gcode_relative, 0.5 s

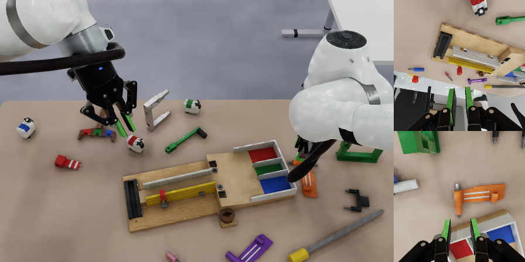R 526 -216 68, 0 2 -100, -99 16 0, 35. L 507 194 188, -41 -36 -84, 67 -75 0, 19. Camera -13 47 836, 62 -1 -79, -2 -100 0

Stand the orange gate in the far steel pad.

T1 G91 G1 X0.9 Y-1.3 Z-4.9 A-0.3 B0.5 C0.0 S35.3
T2 G91 G1 X0.0 Y0.0 Z0.0 A0.0 B0.0 C0.0 S19.2
